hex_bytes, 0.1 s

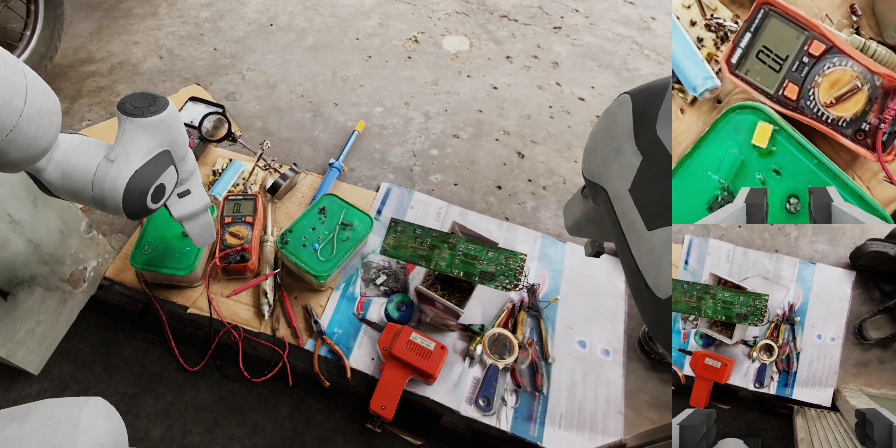R 344 469 268, -3 100 0, 98 3 -18, 78. L -277 736 499, -3 100 0, 55 1 -84, 23. Camera 840, 0 83 55, 100 0 0

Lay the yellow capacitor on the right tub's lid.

8008008008008008000008217E67EC80A7E48DBAF5
